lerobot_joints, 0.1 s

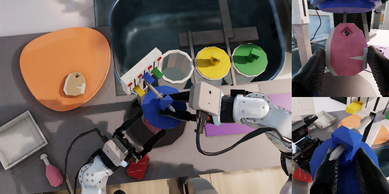R joints -42 -49 1 -29 59 66 30, 290 -38 195, 40 85 -36, 91 -42 1, 19. L joints -10 19 -13 -5 -27 -5 -47, 277 2 118, 42 -89 19, -90 -43 -1, 52. Camera 163 45 803, 25 -7 -97, -28 -96 0
{"right_j1.pos": -41.9, "right_j2.pos": -48.8, "right_j3.pos": 1.5, "right_j4.pos": -29.2, "right_j5.pos": 59.2, "right_j6.pos": 65.5, "right_j7.pos": 29.8, "right_grip.pos": 25, "left_j1.pos": -10.0, "left_j2.pos": 18.9, "left_j3.pos": -12.8, "left_j4.pos": -4.6, "left_j5.pos": -26.7, "left_j6.pos": -5.1, "left_j7.pos": -47.0, "left_grip.pos": 66}

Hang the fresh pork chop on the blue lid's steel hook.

{"right_j1.pos": -41.9, "right_j2.pos": -48.8, "right_j3.pos": 1.5, "right_j4.pos": -29.2, "right_j5.pos": 59.2, "right_j6.pos": 65.6, "right_j7.pos": 29.8, "right_grip.pos": 10, "left_j1.pos": -11.0, "left_j2.pos": 17.8, "left_j3.pos": -13.6, "left_j4.pos": -3.2, "left_j5.pos": -25.6, "left_j6.pos": -5.4, "left_j7.pos": -46.3, "left_grip.pos": 52}
